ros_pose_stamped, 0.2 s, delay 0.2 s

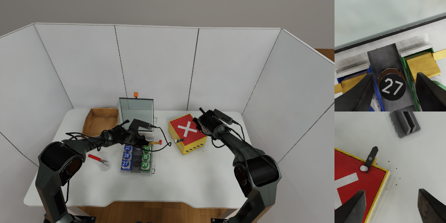R 395 -259 196, 37 -24 -90, -62 -78 -5, 59. L 392 97 110, 43 -17 -89, -35 -94 1, 48. Camera -103 -45 923, 65 -1 -76, 1 -100 2
right_pose: {position: {x: 0.3953, y: -0.2587, z: 0.1957}, orientation: {x: 0.918, y: -0.327, z: 0.220, w: 0.051}}
right_gripper: {position: 0.0589}
left_pose: {position: {x: 0.3925, y: 0.0971, z: 0.1104}, orientation: {x: 0.956, y: -0.172, z: 0.232, w: 0.047}}
left_gripper: {position: 0.0482}

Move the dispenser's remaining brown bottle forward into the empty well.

right_pose: {position: {x: 0.3953, y: -0.2586, z: 0.1957}, orientation: {x: 0.918, y: -0.327, z: 0.220, w: 0.051}}
right_gripper: {position: 0.0595}
left_pose: {position: {x: 0.3907, y: 0.1000, z: 0.1042}, orientation: {x: 0.957, y: -0.173, z: 0.230, w: 0.041}}
left_gripper: {position: 0.0493}
